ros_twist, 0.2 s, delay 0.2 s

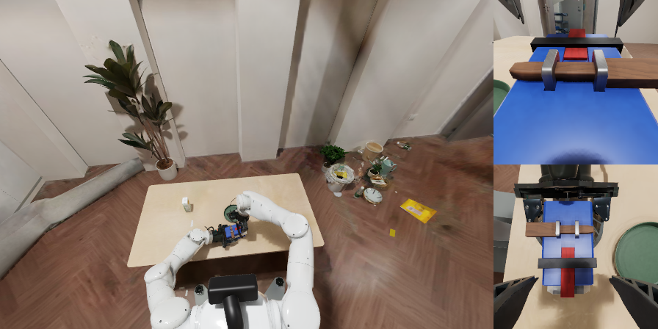R 493 -34 121, -4 17 -99, 98 21 0, 79. L 479 7 22, 19 -91 -36, -98 -21 0, 65. Camera -78 -30 1257, 68 -5 -73, -7 -100 0

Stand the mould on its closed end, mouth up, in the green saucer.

right_twist: {linear: {x: 0.005, y: -0.020, z: -0.032}, angular: {x: 0.47, y: 0.10, z: 0.03}}
right_gripper: {position: 0.079}
left_twist: {linear: {x: 0.000, y: 0.000, z: 0.000}, angular: {x: 0.00, y: 0.00, z: 0.00}}
left_gripper: {position: 0.023}
